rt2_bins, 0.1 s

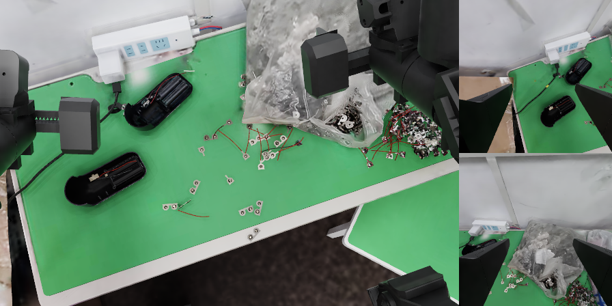R 355 -230 296, 78 0 -62, -1 -100 0, 86. L 403 177 241, 58 -8 -81, -32 -94 -13, 85. Camera 141 2 767, 23 -8 -97, -32 -95 0

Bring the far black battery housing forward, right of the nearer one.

0 128 128 128 128 128 128 0 135 115 114 135 141 110 3
